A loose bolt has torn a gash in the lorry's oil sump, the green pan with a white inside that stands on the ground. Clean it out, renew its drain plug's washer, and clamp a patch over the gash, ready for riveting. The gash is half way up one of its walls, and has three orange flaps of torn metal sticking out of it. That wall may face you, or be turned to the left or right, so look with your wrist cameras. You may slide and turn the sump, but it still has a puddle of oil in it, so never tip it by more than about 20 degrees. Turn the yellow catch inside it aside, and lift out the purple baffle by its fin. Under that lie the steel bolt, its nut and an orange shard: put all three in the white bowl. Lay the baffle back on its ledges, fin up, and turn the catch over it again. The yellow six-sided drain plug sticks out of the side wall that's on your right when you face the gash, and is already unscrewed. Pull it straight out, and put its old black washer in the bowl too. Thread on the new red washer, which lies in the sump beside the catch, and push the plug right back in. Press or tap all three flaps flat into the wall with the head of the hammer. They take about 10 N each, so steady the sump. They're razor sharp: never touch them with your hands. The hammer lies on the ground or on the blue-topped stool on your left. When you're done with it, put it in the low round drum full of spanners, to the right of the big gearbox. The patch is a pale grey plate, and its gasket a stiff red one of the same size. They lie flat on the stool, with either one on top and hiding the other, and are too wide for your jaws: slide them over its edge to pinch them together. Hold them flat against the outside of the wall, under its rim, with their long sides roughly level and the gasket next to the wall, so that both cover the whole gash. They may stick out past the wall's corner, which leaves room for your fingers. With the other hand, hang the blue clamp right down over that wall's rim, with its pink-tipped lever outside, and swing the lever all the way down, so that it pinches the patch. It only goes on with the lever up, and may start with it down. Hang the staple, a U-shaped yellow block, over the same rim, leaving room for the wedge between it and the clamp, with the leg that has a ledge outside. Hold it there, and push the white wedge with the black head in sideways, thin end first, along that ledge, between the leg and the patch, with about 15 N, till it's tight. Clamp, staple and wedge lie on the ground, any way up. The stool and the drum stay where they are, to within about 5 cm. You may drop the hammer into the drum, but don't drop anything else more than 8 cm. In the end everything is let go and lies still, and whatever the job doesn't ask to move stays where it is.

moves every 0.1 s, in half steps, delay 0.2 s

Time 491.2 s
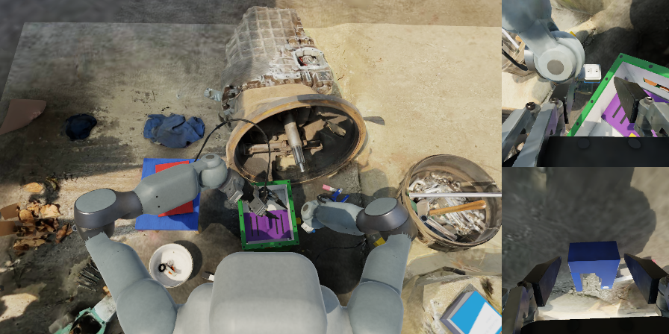C568 R579896371538583540429500570072e589756312 L521825338575561473438548438045e396742312

hold
hold
hold
R500500500500500500460 L510506498
R500500500500500500460 L519514493
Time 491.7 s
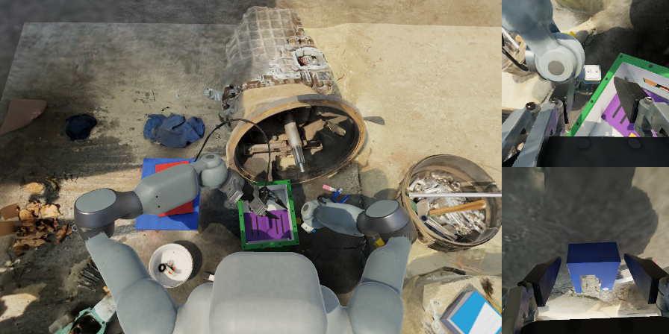C568 R579897370539584539429500571072e589758311 L521825338575561473438548438045e397742312

R500500500500500500460 L525520490
R500500500500500500460 L516516490
R500500500500500500460 L506508496
R500500500500500500460
